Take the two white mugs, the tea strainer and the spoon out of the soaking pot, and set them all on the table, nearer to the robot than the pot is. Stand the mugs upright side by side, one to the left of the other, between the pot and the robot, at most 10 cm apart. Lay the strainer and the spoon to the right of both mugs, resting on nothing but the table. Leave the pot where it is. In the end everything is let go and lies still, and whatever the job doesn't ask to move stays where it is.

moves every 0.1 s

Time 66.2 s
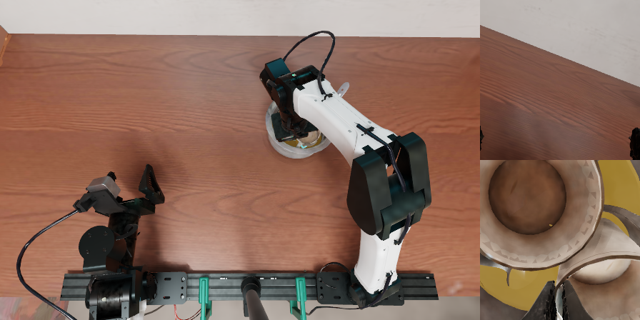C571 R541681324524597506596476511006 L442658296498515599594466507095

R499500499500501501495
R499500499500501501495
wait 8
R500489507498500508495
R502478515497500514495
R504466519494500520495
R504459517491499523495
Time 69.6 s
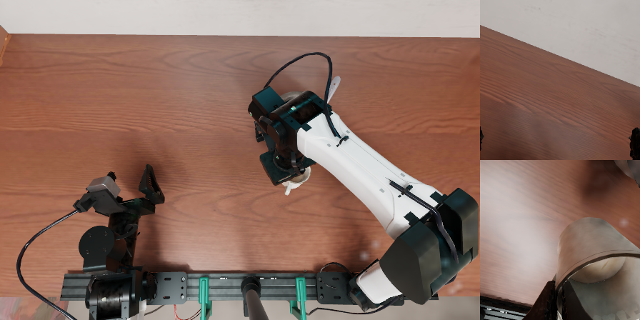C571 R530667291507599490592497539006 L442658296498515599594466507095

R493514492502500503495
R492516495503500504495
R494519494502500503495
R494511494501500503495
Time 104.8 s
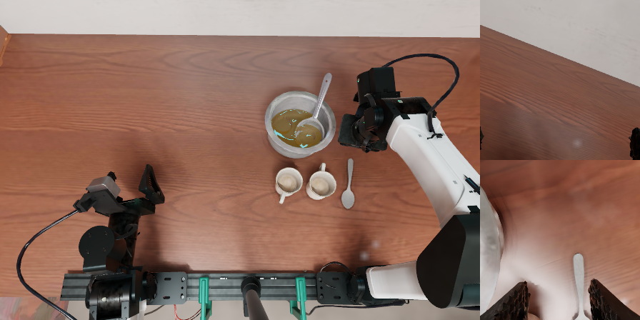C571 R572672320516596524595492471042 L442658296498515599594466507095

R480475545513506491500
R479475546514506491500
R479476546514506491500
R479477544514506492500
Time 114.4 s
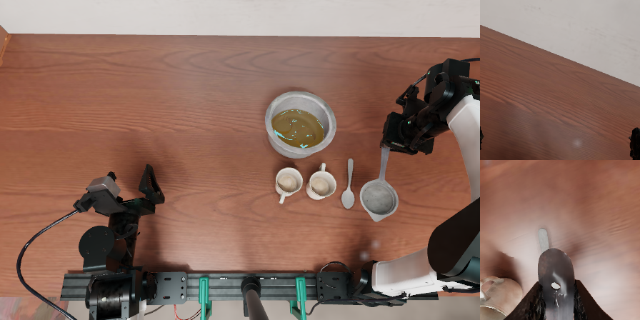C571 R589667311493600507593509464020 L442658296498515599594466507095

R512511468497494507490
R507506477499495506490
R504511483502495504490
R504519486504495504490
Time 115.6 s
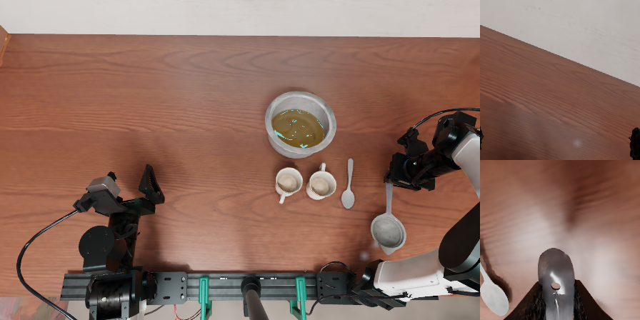C571 R598687294486599500594513469020 L442658296498515599594466507095

R496516499501499503490
R496514498501499503490
R496511499501499503490
R496510500501500503490
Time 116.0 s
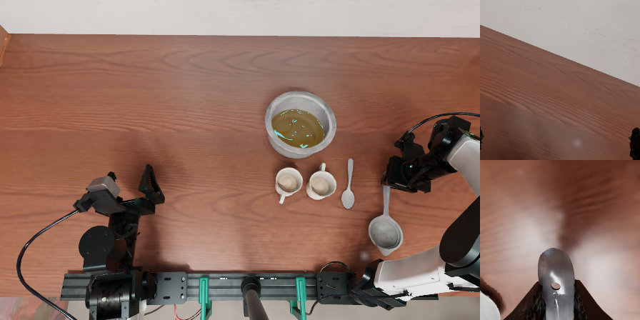C571 R598691294486599500594513469020 L442658296498515599594466507095

R496510500501500503490
R496511500501500503490
R496511500501500503490
R496508500501500503490
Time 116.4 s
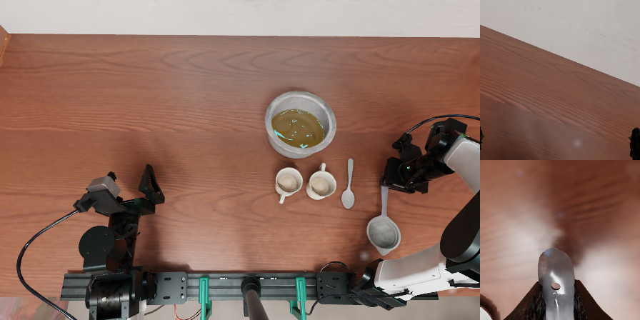C571 R598694294486599500594513469020 L442658296498515599594466507095

R495505499501500503490
R496503500501500503490
R496502501502500503490
R496502501502500503490
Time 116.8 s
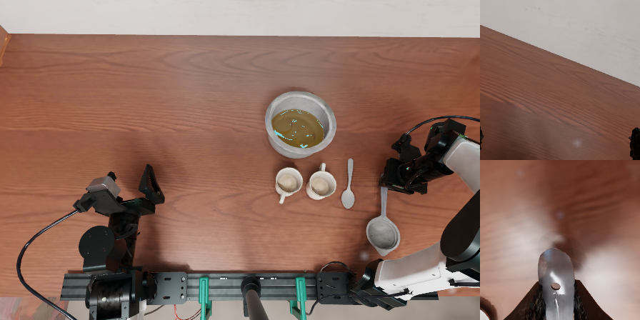C571 R598694293485599500594514469020 L442658296498515599594466507095

R496502501502500503490
R496501500
R497501501
hold
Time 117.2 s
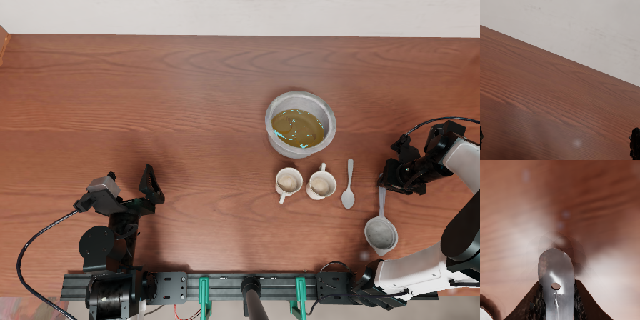C571 R597695293483599501594516469020 L442658296498515599594466507095

hold
hold
R500500500500500500517
R500500500500500500517
R500500500500500500514
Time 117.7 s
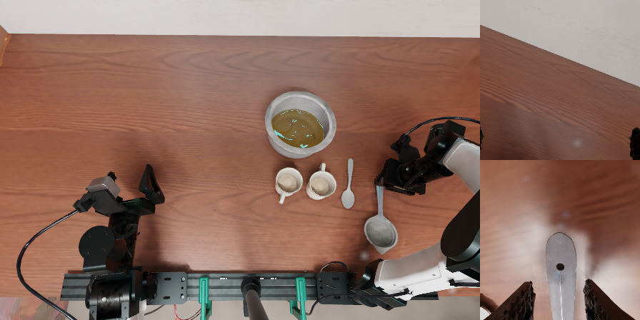C571 R597695294483599501594517469035 L442658296498515599594466507095

hold
hold
hold
R501489499
R501477499
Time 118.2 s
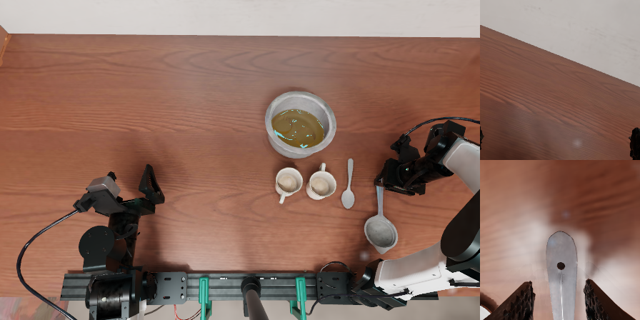C571 R596694292482598499594517469035 L442658296498515599594466507095

R501458500
R504439506505499497500
R503431504508499495500
R499433495508500495500
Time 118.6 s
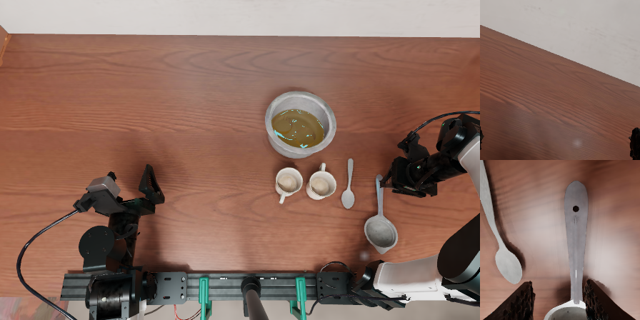C571 R594679288480598495593518469035 L442658296498515599594466507095

R494438484507500495500
R492440481507500495500
R498457491507500495500
R503474501507500495500
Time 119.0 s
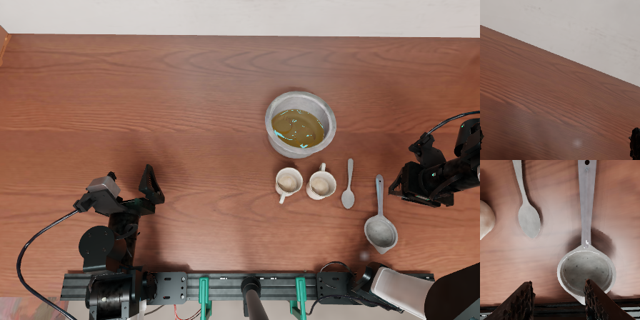C571 R590665281481598498593517469035 L442658296498515599594466507095

R505487505504500497500
R504489504503499497500
R504489504503499497500
R504489504503500497500
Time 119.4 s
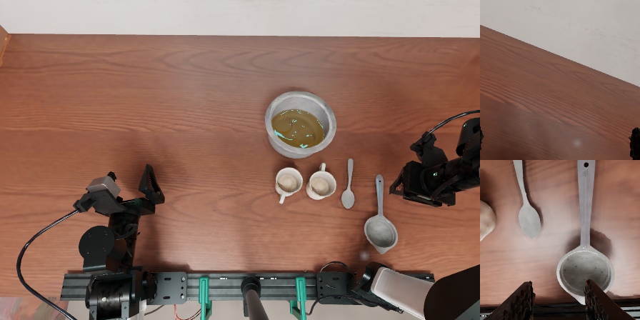C571 R591664281481598499594517469035 L442658296498515599594466507095

R504490504503500497500
R503493503502500498500
R502496501
R502498500
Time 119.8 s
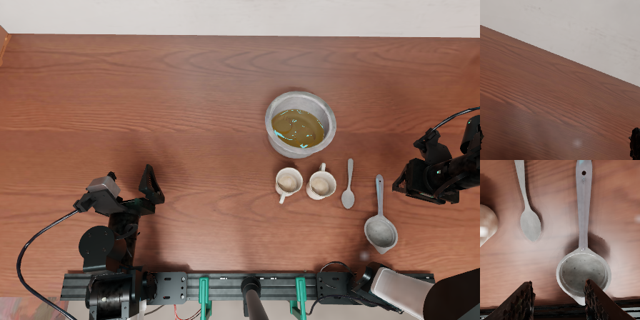C571 R591662282483599501594517470035 L442658296498515599594466507095

hold
hold
hold
hold
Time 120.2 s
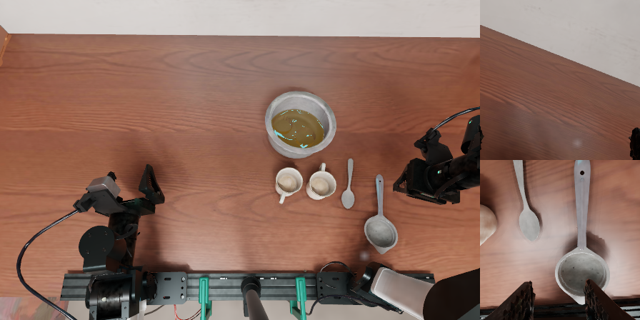C571 R592662282483599501594516470035 L442658296498515599594466507095

hold
hold
hold
hold
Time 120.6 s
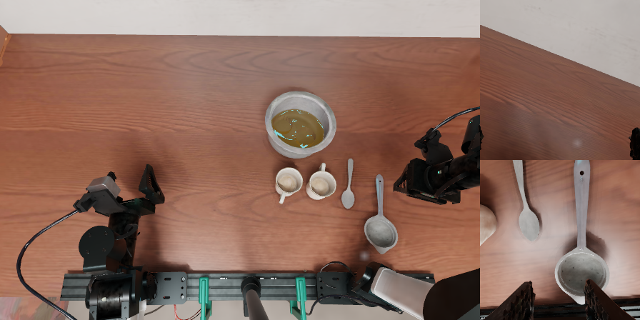C571 R592662282483599501594516470035 L442658296498515599594466507095

hold
hold
hold
hold
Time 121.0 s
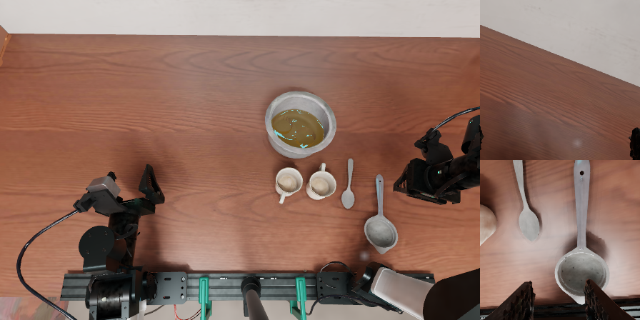C571 R592662282483599501594516470035 L442658296498515599594466507095

hold
hold
hold
hold
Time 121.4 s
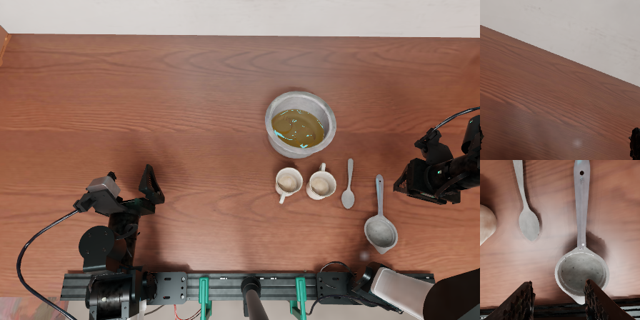C571 R592662282483599501594516470035 L442658296498515599594466507095

done
